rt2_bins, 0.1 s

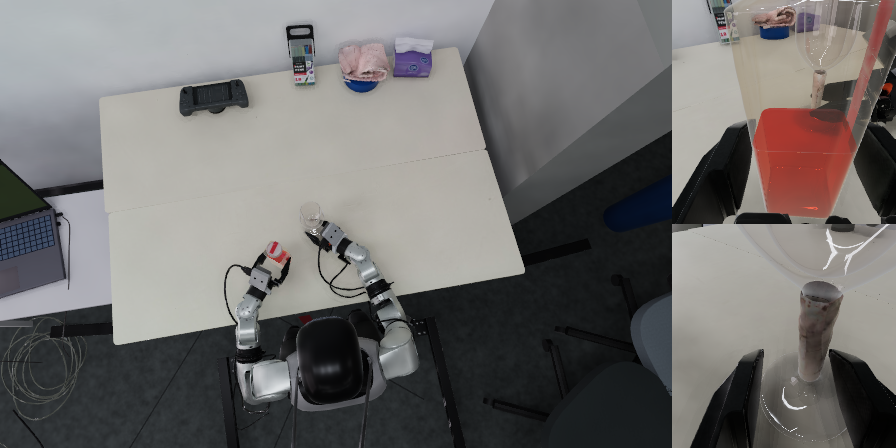R 375 3 34, 67 70 -24, 72 -70 -3, 39. L 296 106 100, 79 -59 -15, -60 -80 0, 56. Camera 79 -16 1238, 24 -4 -97, -17 -99 0

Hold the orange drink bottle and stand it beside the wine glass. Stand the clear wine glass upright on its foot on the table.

0 127 129 128 128 129 129 123 128 128 128 128 128 128 97
